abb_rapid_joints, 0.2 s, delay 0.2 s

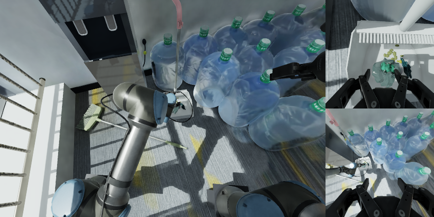R joints -72 -55 -110 -78 83 15, 381 -375 726, 49 1 -87, 2 -100 0, 88. L joints -109 -159 -89 -3 95 -29, 647 -23 35, 35 -3 -94, 17 -98 10, 78. Camera 75 -31 1065, 47 7 -88, 7 -100 -5
T_ROB_R: MoveAbsJ [-72.5,-55.1,-110.3,-77.5,83.3,14.6], vmax, fine, tool0;
T_ROB_R: g_MoveTo 87.5;
T_ROB_L: MoveAbsJ [-109.4,-159.2,-89.0,-3.4,95.0,-29.4], vmax, fine, tool0;
T_ROB_L: g_MoveTo 77.9;

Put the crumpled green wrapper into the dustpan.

T_ROB_R: g_MoveTo 87.6;
T_ROB_L: MoveAbsJ [-109.4,-158.2,-89.8,-3.5,95.1,-29.5], vmax, fine, tool0;
T_ROB_L: g_MoveTo 81.4;
